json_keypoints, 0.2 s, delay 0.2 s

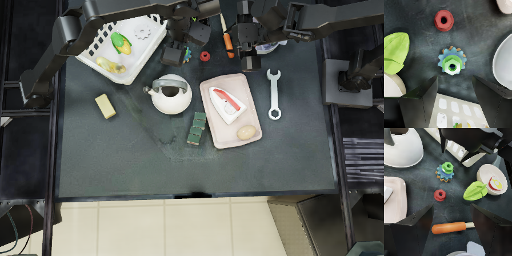R 112 -104 115, 20 69 -70, 95 5 32, 48. L 125 38 80, 2 0 -100, -96 30 -2, 44. Camera -314 19 961, 20 -1 -98, -5 -100 0
{"right": {"points": [87.7, -186.5, 199.0, 80.1, -105.6, 104.5, 144.0, -102.3, 126.4]}, "left": {"points": [122.8, 37.3, 200.0, 95.1, 47.1, 79.4, 155.8, 28.4, 80.6]}}

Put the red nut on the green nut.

{"right": {"points": [108.9, -98.3, 186.1, 83.4, -57.4, 71.2, 150.8, -58.2, 75.8]}, "left": {"points": [104.0, 131.3, 273.6, 83.1, 114.3, 152.3, 144.8, 97.9, 161.1]}}
